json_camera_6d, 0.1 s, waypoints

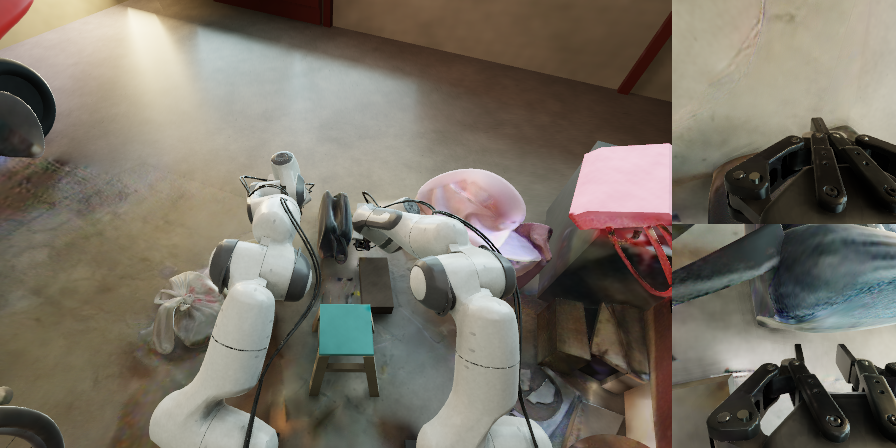R 83 61 1365, -45 33 83, 16 -88 44, 38. L -145 -45 1378, 6 46 88, 19 -87 45, 0. Camera 1134, 3 -64 -76
{"right": {"position": [0.083, 0.061, 1.365], "rotation": [-0.881, -0.329, -0.340, 0.160, -0.883, 0.441], "gripper": 0.038}, "left": {"position": [-0.145, -0.045, 1.378], "rotation": [-0.979, -0.143, 0.144, 0.193, -0.874, 0.445], "gripper": 0.000}}

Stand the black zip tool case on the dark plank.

{"right": {"position": [0.077, 0.032, 1.408], "rotation": [-0.813, -0.410, -0.413, 0.180, -0.852, 0.491], "gripper": 0.088}, "left": {"position": [-0.134, -0.024, 1.406], "rotation": [-0.979, -0.139, 0.149, 0.191, -0.886, 0.422], "gripper": 0.001}}
